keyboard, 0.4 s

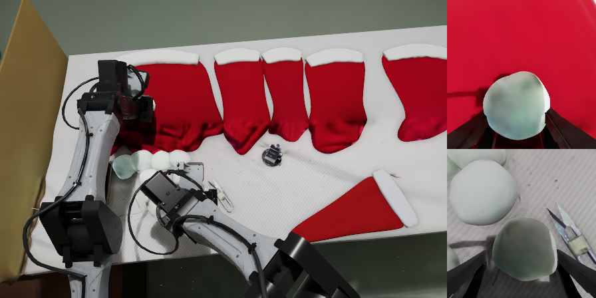R -80 726 216, 0 90 44, 100 -2 3, 75. L -234 680 469, 8 83 55, 99 -1 -13, 45. Camera 748, -1 89 45, 100 1 0

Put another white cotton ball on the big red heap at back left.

R> f2 w1 x6 L> x4
